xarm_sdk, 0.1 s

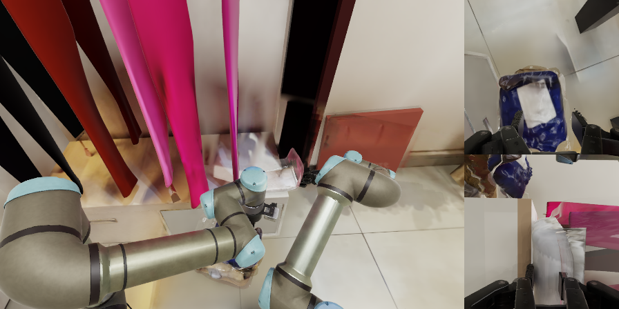R 640 -357 21, 0 100 0, 0 0 100, 29. L 321 -118 145, 0 0 -100, -94 35 0, 60. Camera -94 -54 987, 69 -1 -72, -5 -100 -3
right.set_servo_cartesian([639.7, -357.0, 20.9, 89.9, 0.2, 180.0])
right.set_gripper_position(284)
left.set_servo_cartesian([320.9, -118.3, 145.3, 179.9, 0.1, -110.3])
left.set_gripper_position(581)

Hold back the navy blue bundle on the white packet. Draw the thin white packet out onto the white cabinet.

right.set_servo_cartesian([640.1, -359.9, 19.9, 90.0, 0.2, 180.0])
right.set_gripper_position(546)
left.set_servo_cartesian([320.9, -118.2, 145.2, 179.9, 0.1, -110.3])
left.set_gripper_position(579)
